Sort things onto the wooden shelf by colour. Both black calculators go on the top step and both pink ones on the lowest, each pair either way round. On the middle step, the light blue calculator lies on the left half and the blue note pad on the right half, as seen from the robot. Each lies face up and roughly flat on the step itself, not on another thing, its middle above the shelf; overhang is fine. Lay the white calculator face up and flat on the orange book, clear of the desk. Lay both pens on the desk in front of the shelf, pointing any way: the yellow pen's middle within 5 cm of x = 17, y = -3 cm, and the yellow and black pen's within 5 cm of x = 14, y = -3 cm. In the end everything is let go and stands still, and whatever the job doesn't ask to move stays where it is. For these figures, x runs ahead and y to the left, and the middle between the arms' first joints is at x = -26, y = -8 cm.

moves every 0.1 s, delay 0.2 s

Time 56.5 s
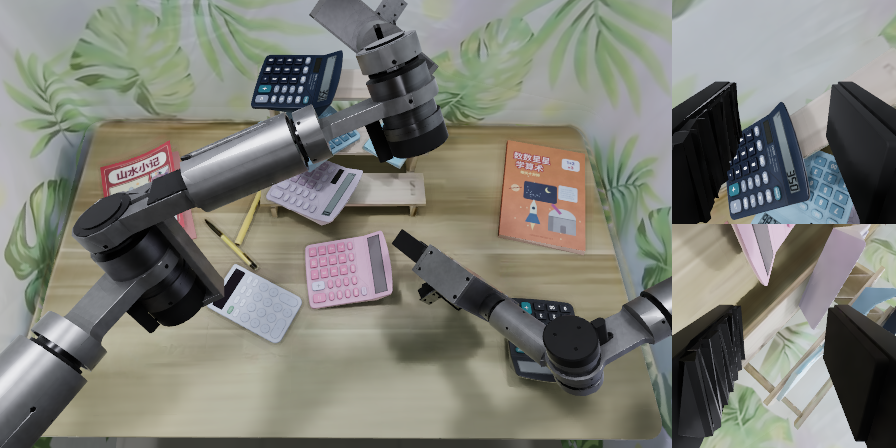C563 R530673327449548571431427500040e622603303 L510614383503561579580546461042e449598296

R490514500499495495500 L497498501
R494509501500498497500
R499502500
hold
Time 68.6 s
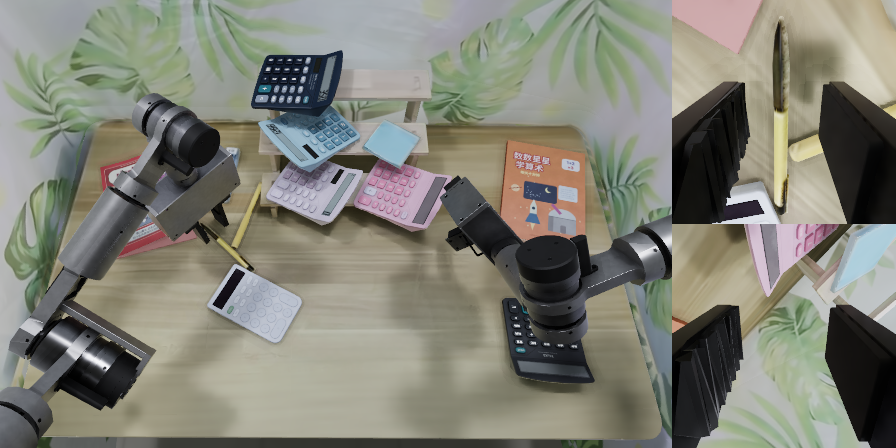C563 R550658342494558581431439539042e615587306 L446691343500600501567499574034e417638282

L500506499500499500466
L500500500500499500466
L500500500500500500492
hold
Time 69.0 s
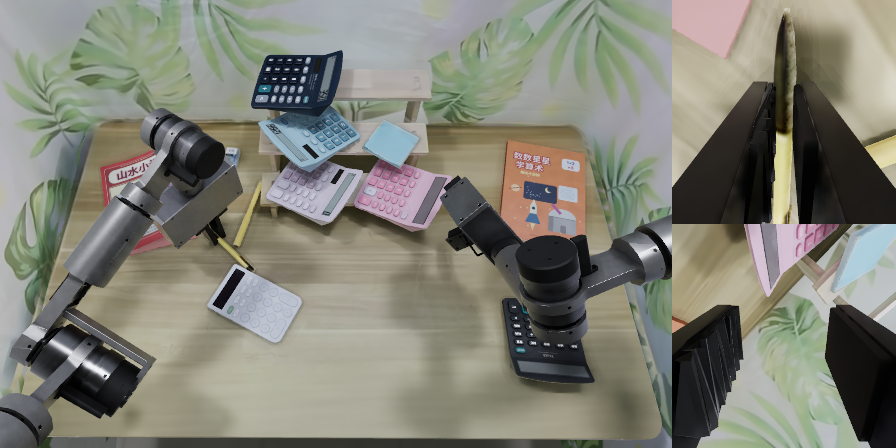C563 R550658342494558581431439539042e615587306 L446696343500600500567499574006e417639280

hold
hold
hold
hold
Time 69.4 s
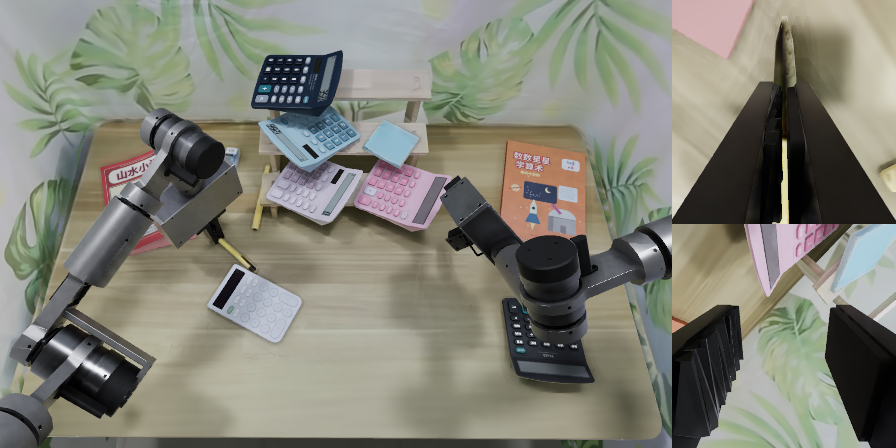C563 R550658342494558581431439539042e615587306 L446696343500600501567499574003e417639280

hold
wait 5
L500489500
L500479500
L503474500501501500496
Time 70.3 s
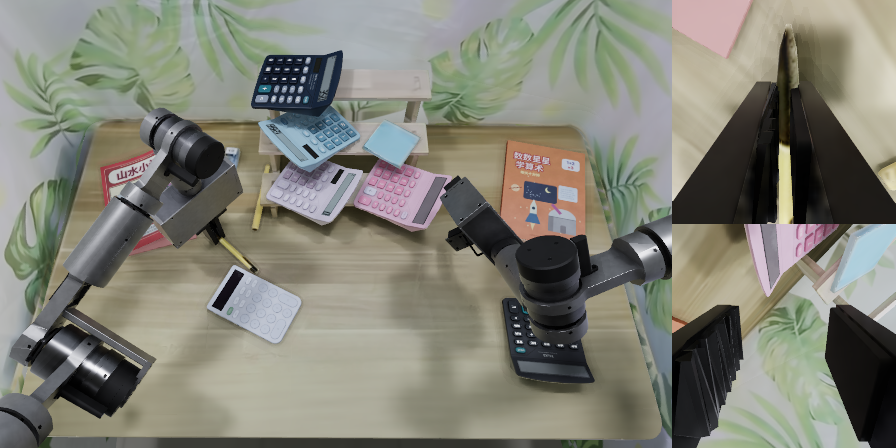C563 R550658342494558581431439539042e615587306 L446695342500600500567500574005e417639281

L506472499502502499496
L522483491504509496495
L537493483506516494496
L550496477504522498496
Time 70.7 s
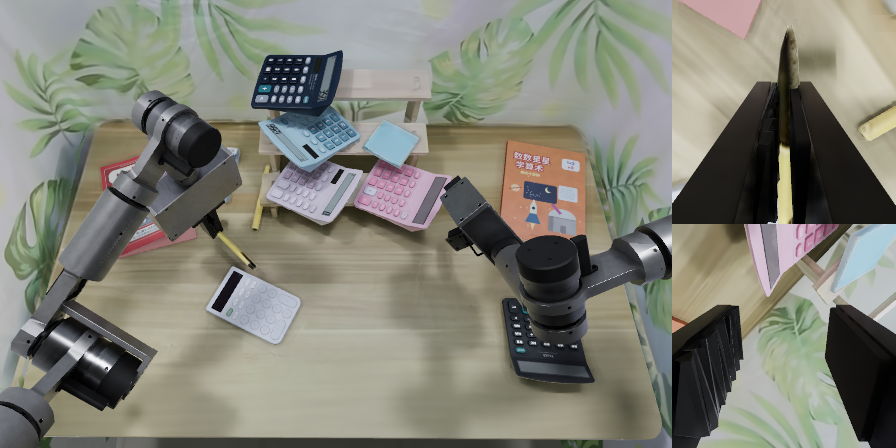C563 R550658342494558581431439539042e615587306 L449685341501600503570497571005e419638282

L558496476503526503496
L563495477502527505496
L564494478500527506496
L561495482498526504496
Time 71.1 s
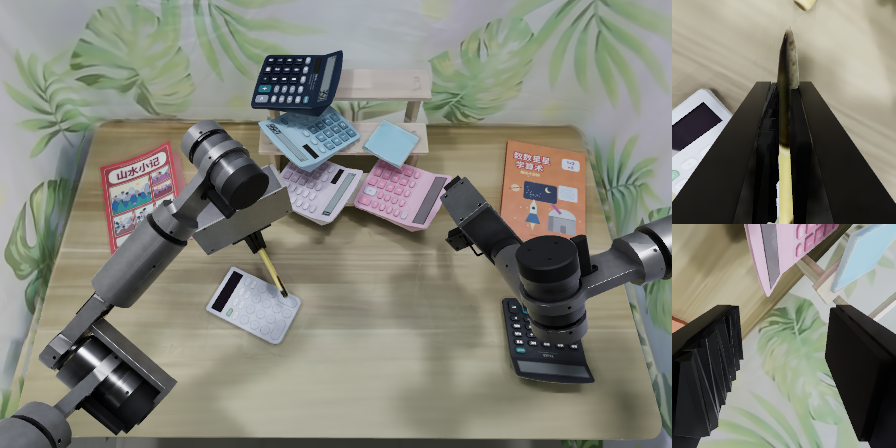C563 R550658342494558581431439539042e615587306 L470683332503600507590494544005e427639279

L558497486496524502496
L541504491496516501495e522478510
L525510495498509500495e509485508
L509507499499505501495
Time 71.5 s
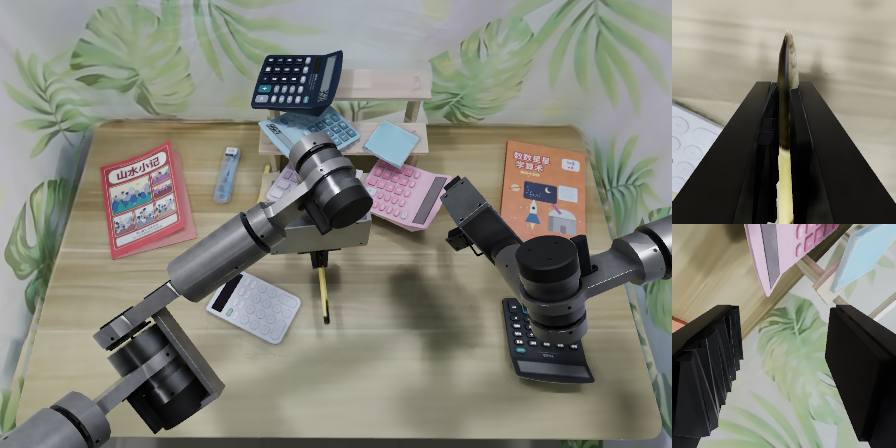C563 R550658342494558581431439539042e615587306 L496682325501600502600499508005e443632282

hold
hold
hold
hold
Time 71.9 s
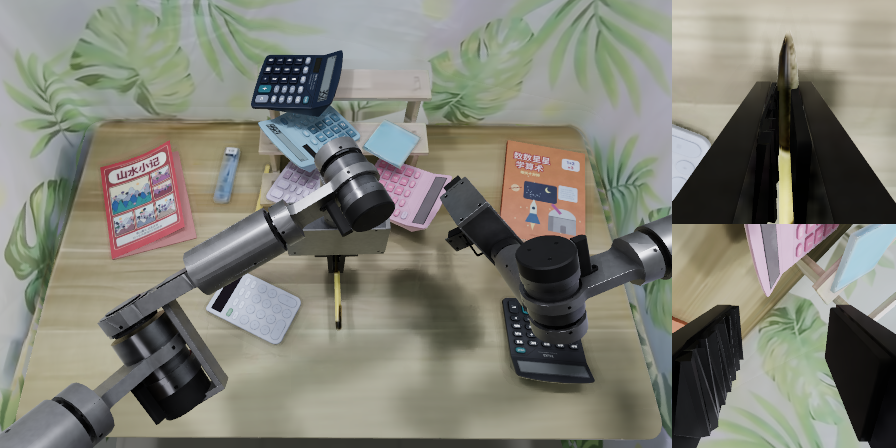C563 R550658342494558581431439539042e615587306 L500685324500600500600500502005e445629283

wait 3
L499508499
L498517498
L498520498
L499521498500500499495e491504500
L499517499e491502502
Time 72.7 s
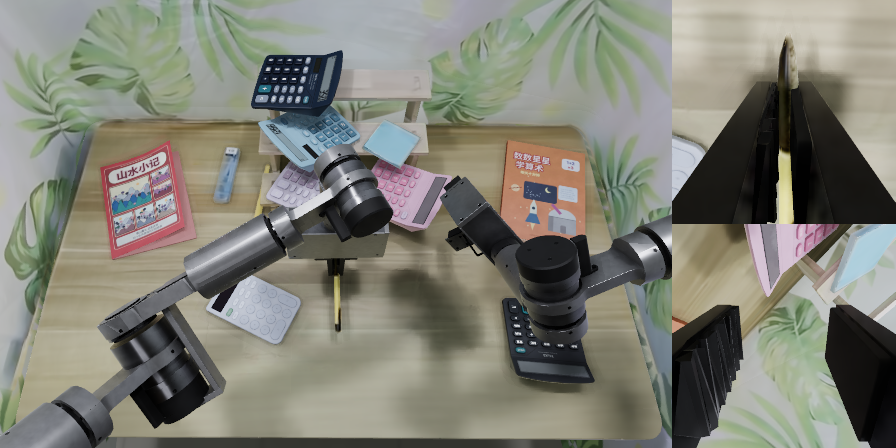C563 R550658342494558581431439539042e615587306 L500689324500600501600500502005e445630283

L497513500
L499506500500499501521
L500502500500499501521
L501500500500500500506
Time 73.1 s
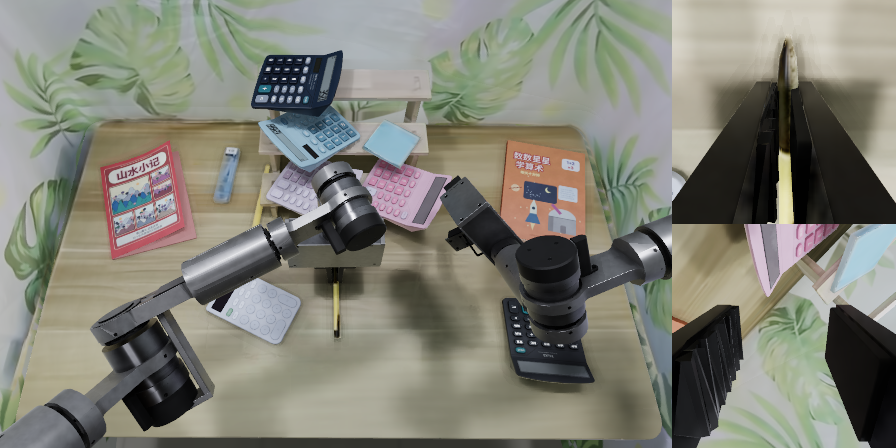C563 R550658342494558581431439539042e615587306 L500695323501600501600499501012e442631282

hold
hold
hold
hold
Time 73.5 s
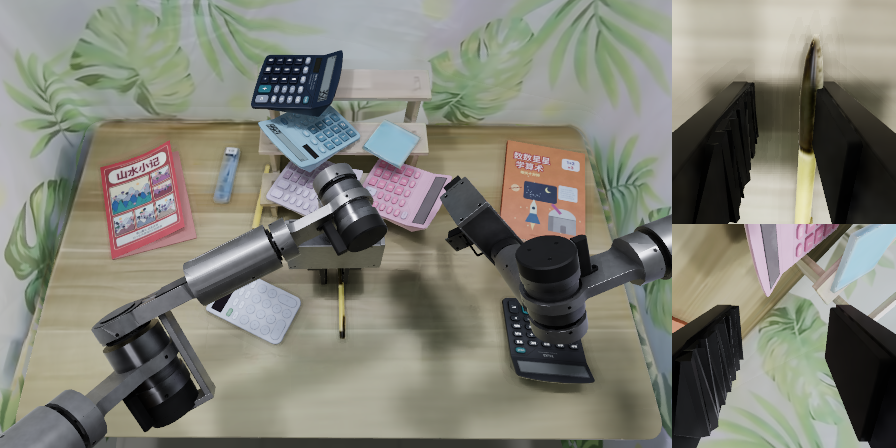C563 R550658342494558581431439539042e615587306 L500696323500600500600500501026e443631282

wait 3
L499488500
L500476500
L497468501
L493464501
R497501498498499495500 L476473502e475496512
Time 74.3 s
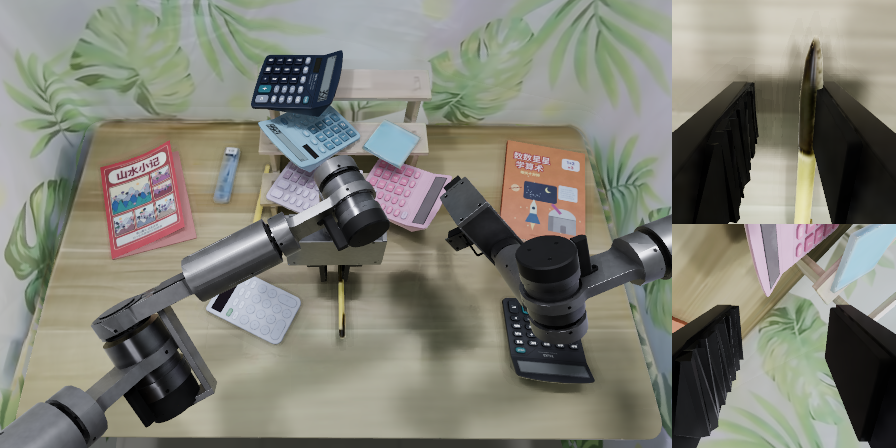C563 R550658342494558581431439539042e614587306 L499690323500600500600500501026e442630284

R495502495496498489500 L460482501e461503509
R491504492493498481500 L462492502
R488505490491497475500 L472499501
R487505487489495474500 L485501500
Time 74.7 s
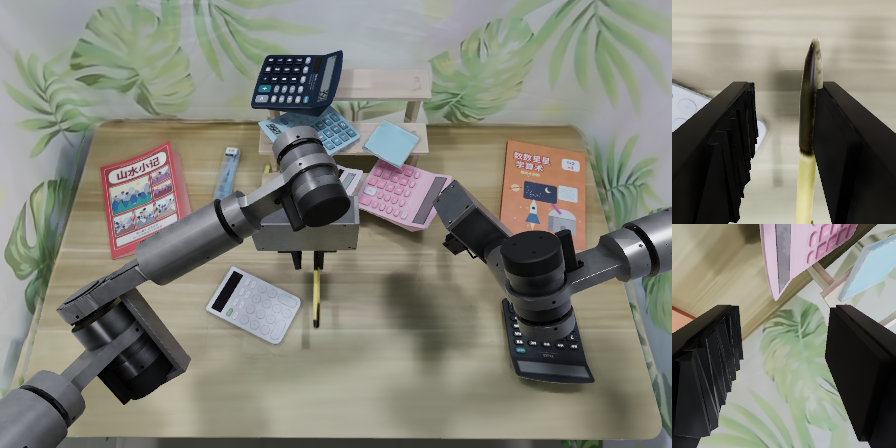C563 R549659340501562578423451540042e609586305 L488678323500600501600500501026e433629287

R488506485487495472500 L496501500
R493507482486493472500e458495486
R498508479485492474500e465496486
R505507478484491474500
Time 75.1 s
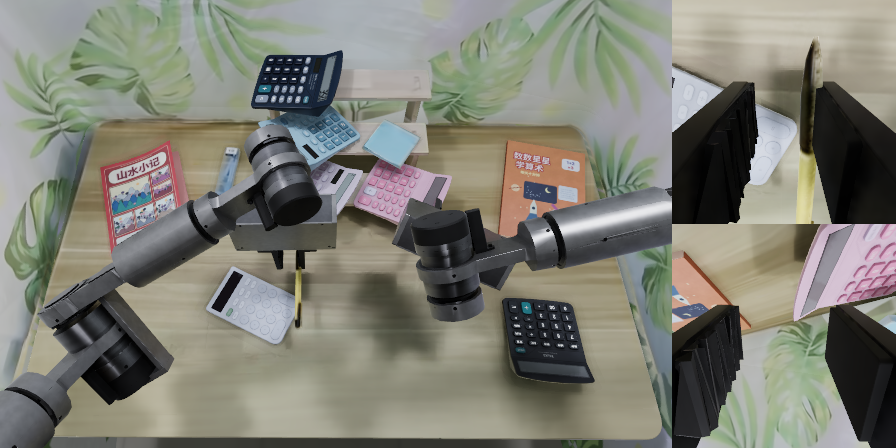C563 R545662335524570567408496538042e591586301 L482678323500600501600500502026e428630287

R508507476483490475500
R512509473482489476500
R515509472482489476500
R518509471481489477500
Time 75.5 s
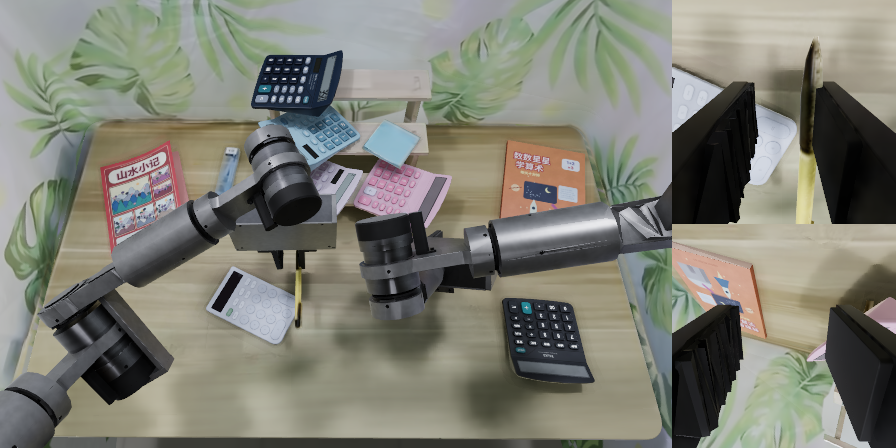C563 R548665324544571554411541519042e579586295 L482678323500600501600500502026e428630287

R519509469479488478500
R520509467479488479500
R519509465478489480500
R520508461477489480500
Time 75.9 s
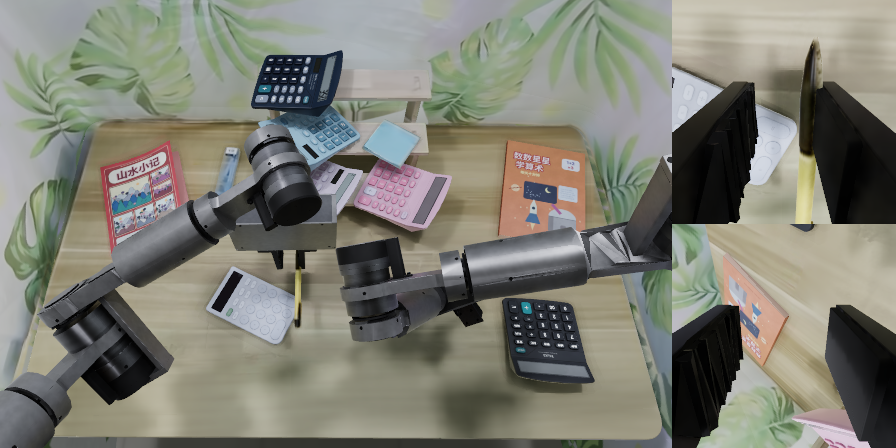C563 R556669311561567543431571486042e574590291 L482678323500600501600500502026e428630287

R520507458477488481500
R520506451477487482500
R521505445477486482500
R521507449479487484500
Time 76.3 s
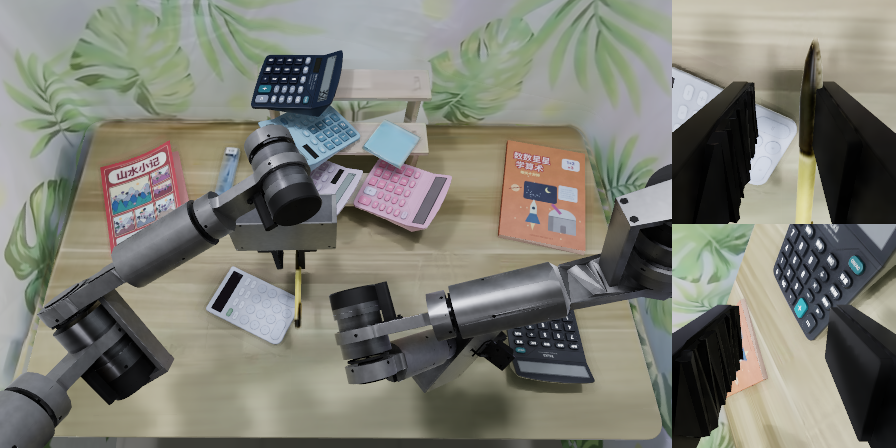C563 R565672294574559533461577450042e571597287 L482678323500600501600500502026e428630287

R521510454481489486500e500533486
R519513473487493490500e506529491
R515516490493497495500
R508509497497499498500
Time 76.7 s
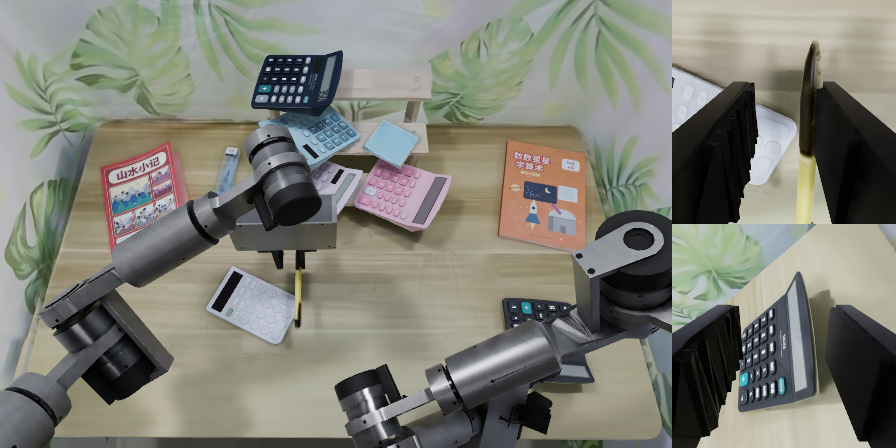C563 R575675273581550531490564424042e569608282 L482678323500600501600500502026e428630287

R502502499
hold
hold
hold
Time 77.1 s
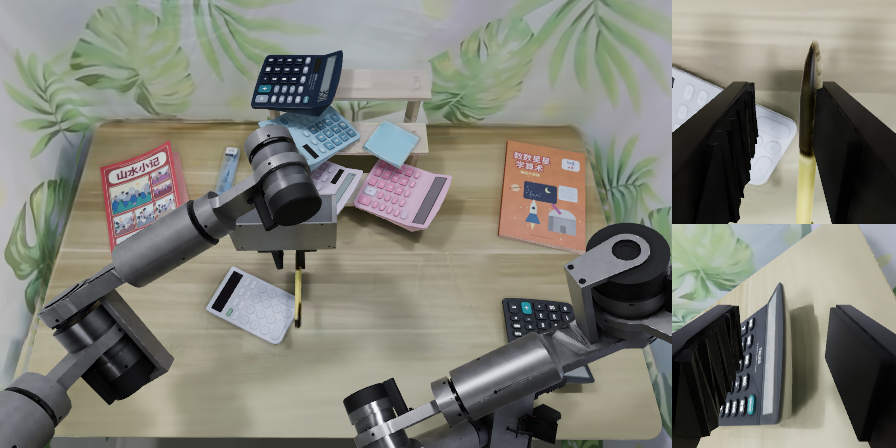C563 R578678272582549530493561421042e571612282 L482678323500600501600500502026e428630287

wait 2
R507506507
R513513514
R516518517
R517521517
R513516513
R508510508e511511501
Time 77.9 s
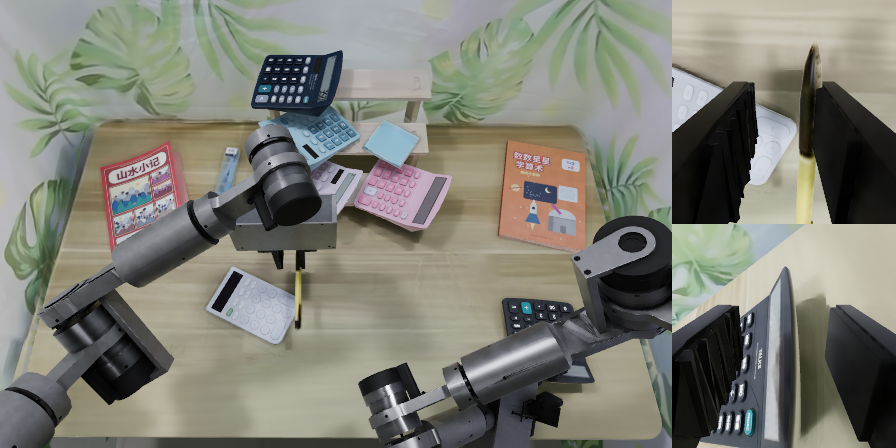C563 R583684278582549530493560421042e575613284 L482678323500600501600500502026e428630287

R504505503501500500460e508510500
R502502499500500500460
R500500500500500500480
R500500500500500500481
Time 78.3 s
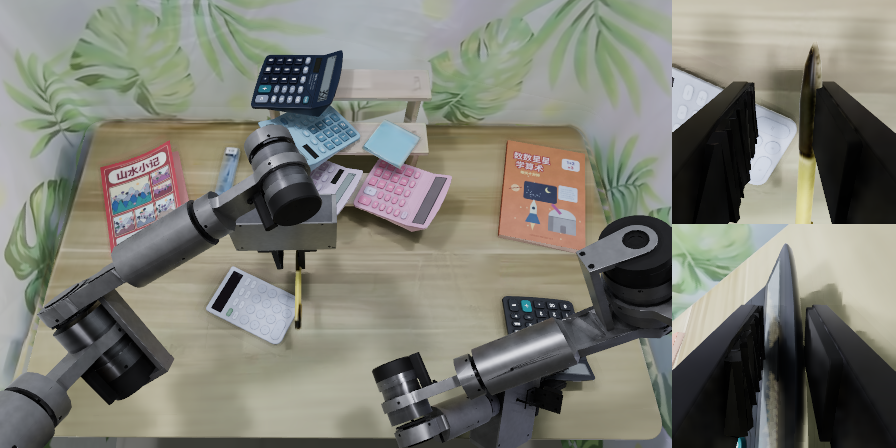C563 R586688281582549531493561421020e579616285 L482678323500600501600500502026e428630287

R500500500500500500481
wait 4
R500490500
R500479500
R499470501
R499464502
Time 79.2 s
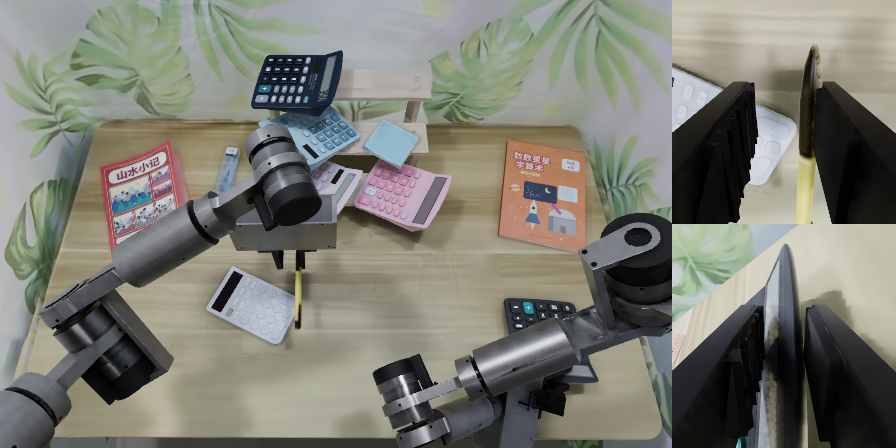C563 R586686280582549531494561421020e579615286 L482678323500600501600500502026e428630287

R495468513501494501490
R492473524501487501490
R487475539500479500490
R482477552500472500490
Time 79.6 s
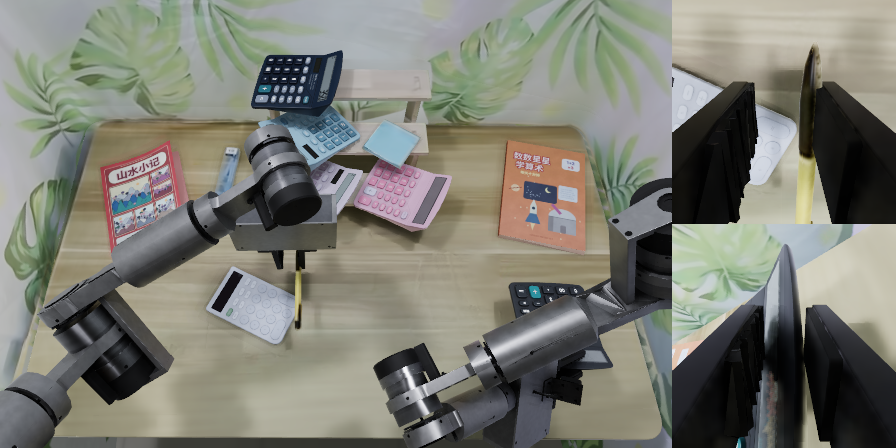C563 R585672284579549536498561421020e580606291 L482678323500600501600500502026e428630287

R480477558501470500490
R479478560501469500490
R478478560501469500490
R478479560501470500490e510436504
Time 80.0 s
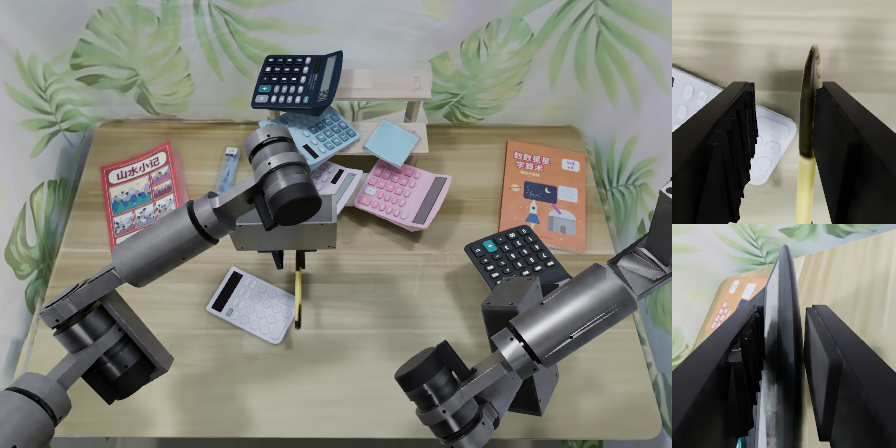C563 R576663306557550565532560427020e580589295 L482678323500600501600500502026e428630287

R479480556502473501490e498423491
R480478552502475500490
R478479554502475499490
R476479556502474500490e497448476
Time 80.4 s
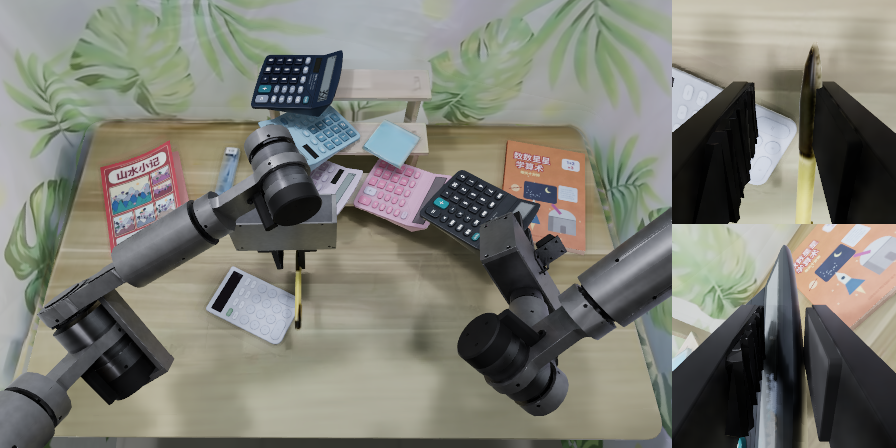C563 R566656331522551583560561448019e583563295 L482678323500600501600500502026e428630287

R474478557502473500490
R473479558501473500490
R473482557501473500490e519485502
R472483556501474500490e521496508
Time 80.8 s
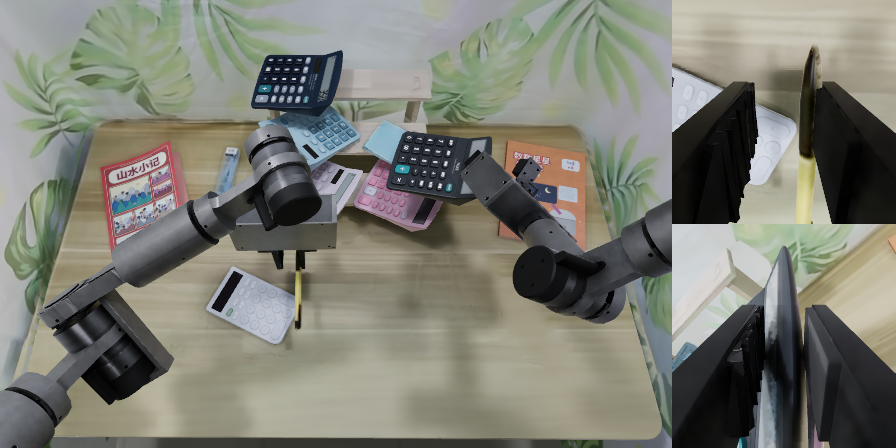C563 R553649354485550585576561478019e585543289 L482678323500600501600500502026e428630287

R476488549501478499490
R481492543501483500490
R489496533500490501490e512514512
R495501524500495500490e500512507
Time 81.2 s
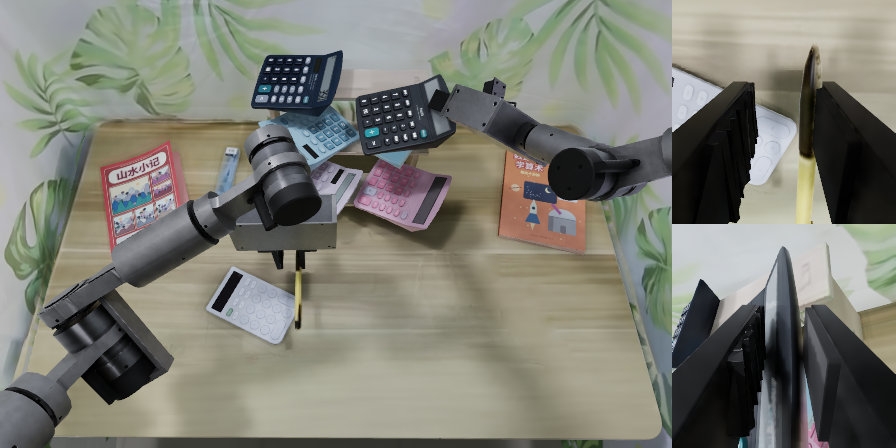C563 R540642376454549574579561509019e595542293 L482678323500600501600500502026e428630287

R497502512500497499490
R500501503
hold
hold
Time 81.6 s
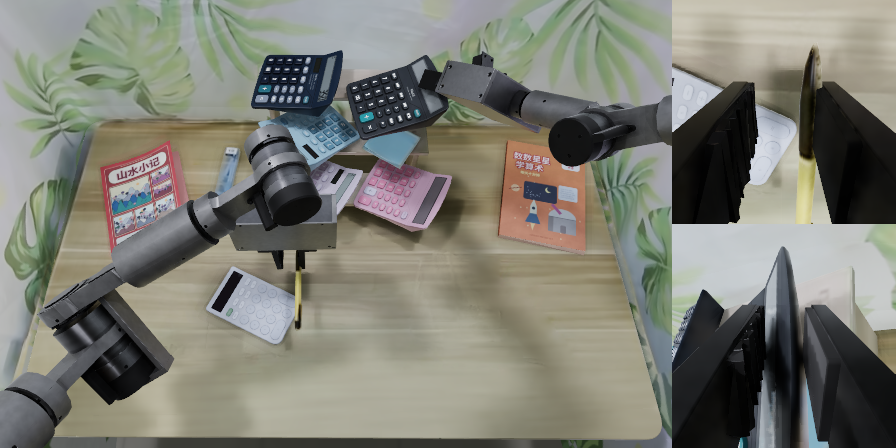C563 R538643385449549570578561514019e598546296 L482678323500600501600500502026e428630287

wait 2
R501500510
R501500521
R502504525
R501508526501500500490e497521508
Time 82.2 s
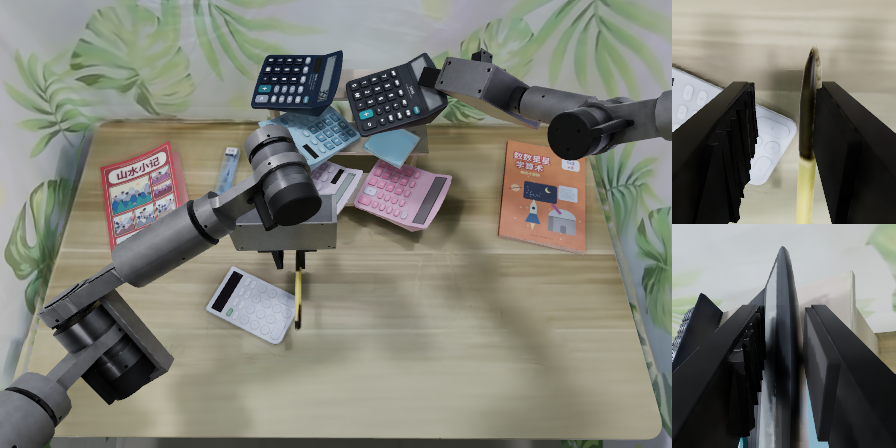C563 R538642388448549570578561514019e599548297 L482678323500600501600500502026e428630287

R501507520e495518506
R500507513
R500504507500500500523
R501502502500500500523
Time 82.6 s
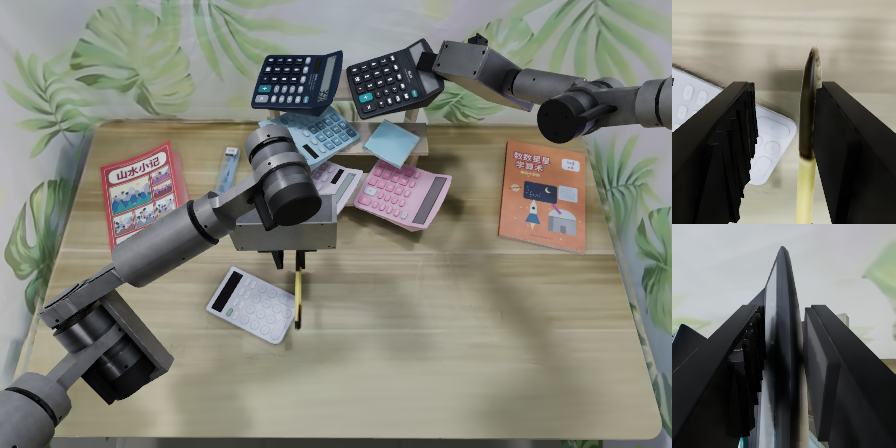C563 R539645397449549571578561514019e599555300 L482678323500600501600500502026e428630287

R500500500500500500510
hold
hold
hold
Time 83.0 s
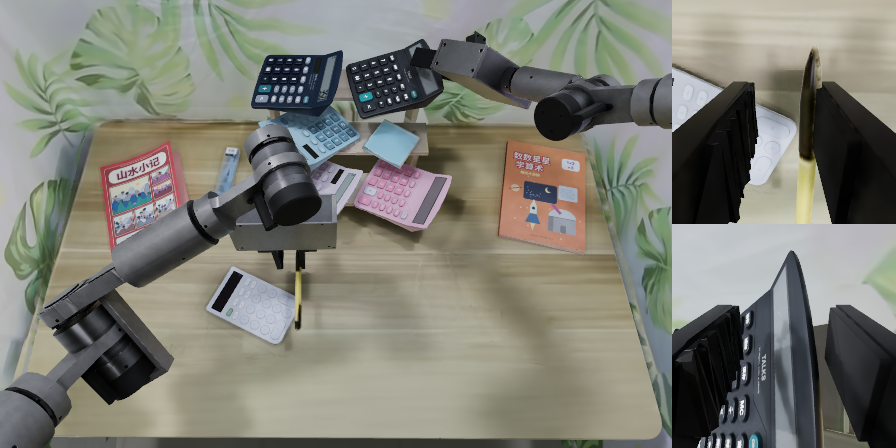C563 R538645399448549571578561515042e600555300 L482678323500600501600500502026e429630287

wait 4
R507492496 L511504501
R515484492 L521508503
R521476489 L526512503
R524471488 L528515504
R513477482500504507500 L521518503
R501485475499508512500 L514520502
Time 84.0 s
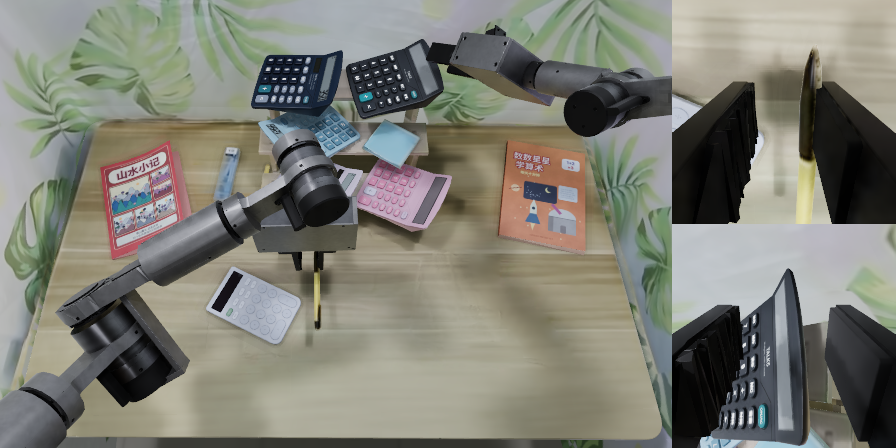C563 R545638394448549570578562514042e604548299 L491683324500600500600499502026e434629287

R491495463498511519500 L508520501
R484499454497513525500 L504519500
R482504449496513528494 L501517499e497500501
R481507446495513529494 L499515499e495499502
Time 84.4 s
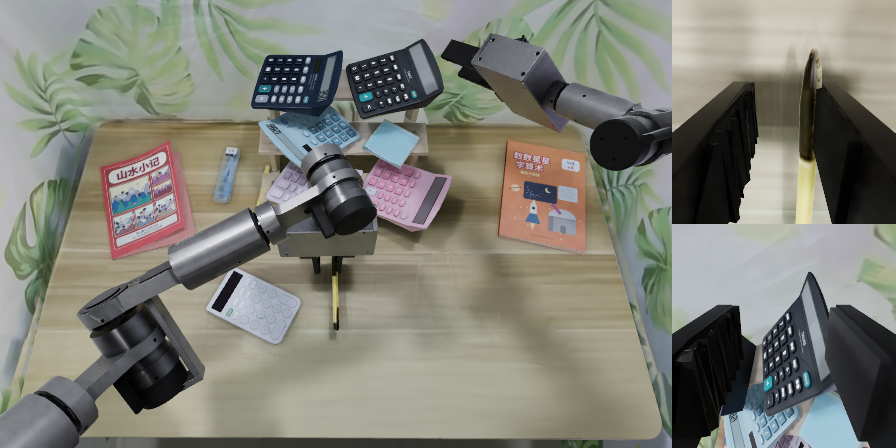C563 R545631382448537578562578504042e607542296 L497691326501600501600499502026e439628286

R482513441491512529500e487530510 L498508501
R483514440490512528500 L499502500
R484518438487513526500
R485521437485513526500
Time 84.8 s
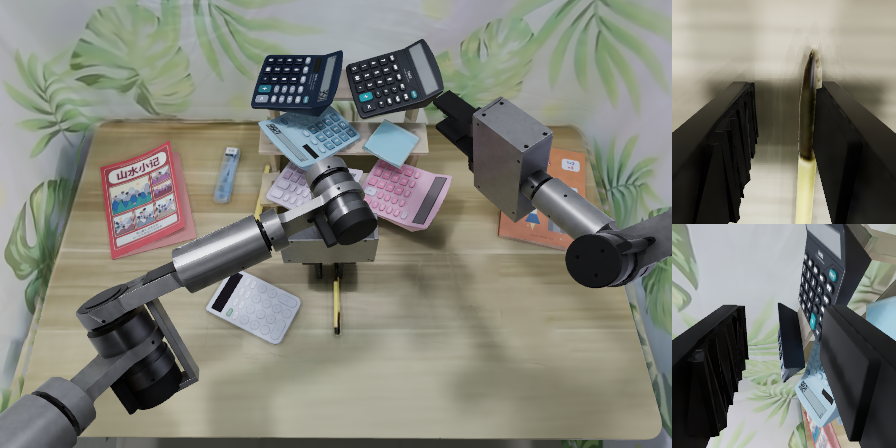C563 R538633358452521585520597487036e603552300 L498696326501600501600499501026e439628286

R485522437484514525500
R486525437483515523500
R485525440483517522500e459543487 Le496495505
R484525443482518521500e460540482 Le496495505
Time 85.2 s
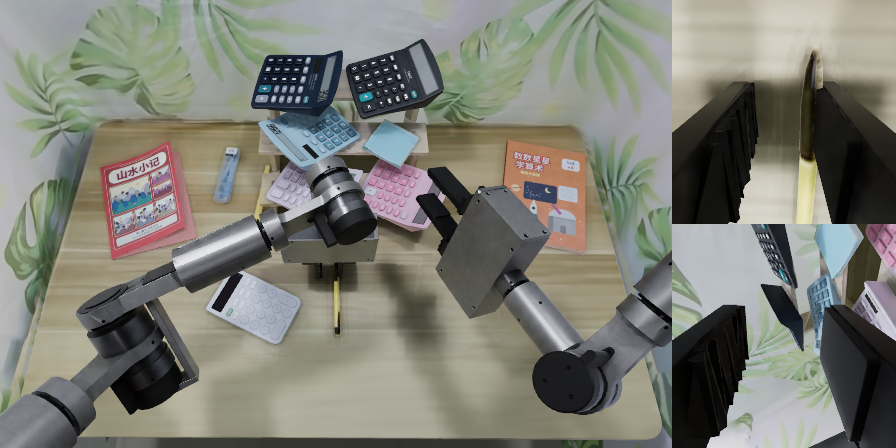C563 R533640332464524590476591466036e592571300 L498696326500600501600500501026e439628286

R482525450482517521500
R482526456482518521500
R481527464482519520500
R479528471481519519500
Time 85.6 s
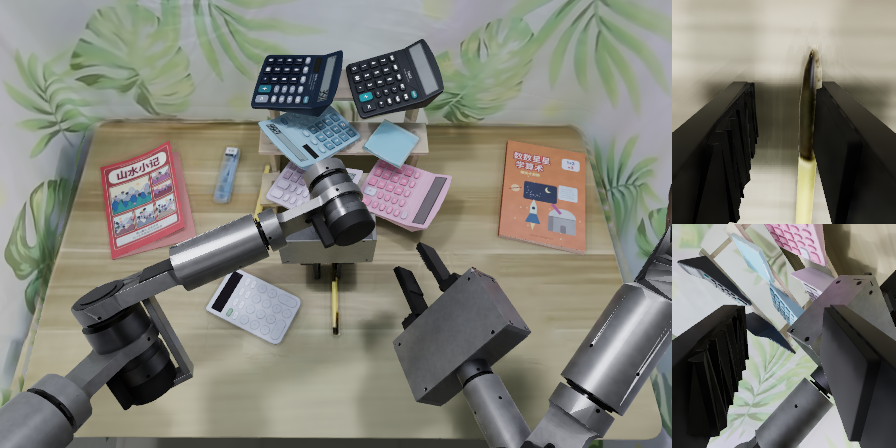C563 R526651309479539590438565457036e578590294 L497696326500600501600500501026e438628286

R478529482479519517500
R477530490479519516500
R476530499478520515500 Le497495504
R475530506476520513500 Le496495505
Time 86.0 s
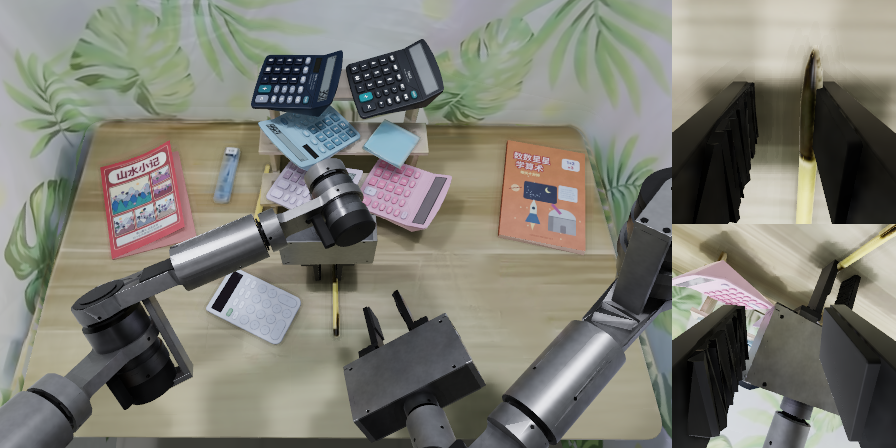C563 R517663299490561579412531465036e574604288 L497697325500600500600500501026e438627287

R475530510478520511500
R476531512481520509500
R482526513487514505500
R487521513492508502500
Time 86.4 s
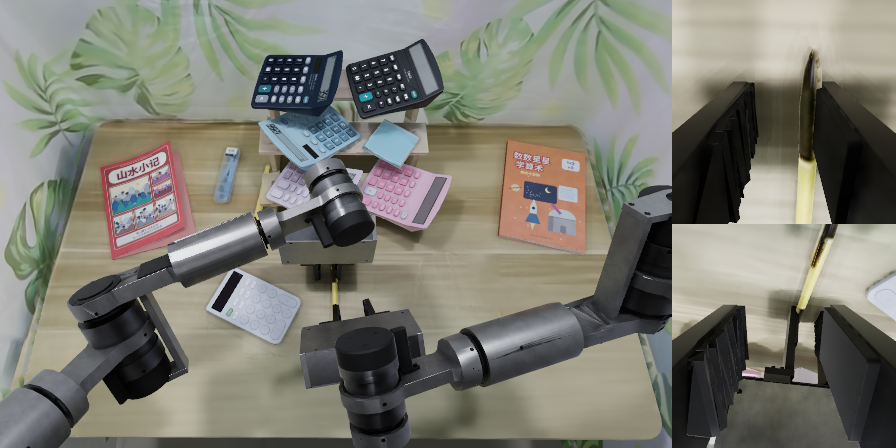C563 R505676302497583556401505488036e574611285 L497697325500600500600500501026e437626288

R494511507496504501500
R500502501e500496502
Re500495503
hold
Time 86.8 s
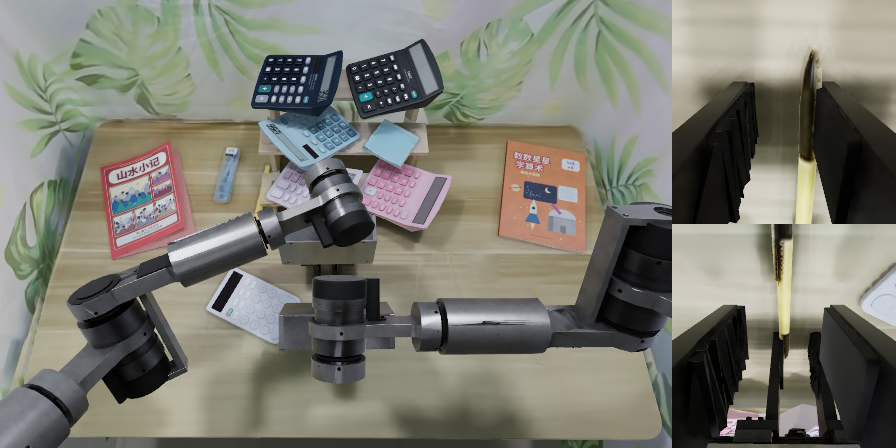C563 R501683305500589546400500499036e571613281 L497697325500600500600500501026e437626288

hold
hold
hold
hold
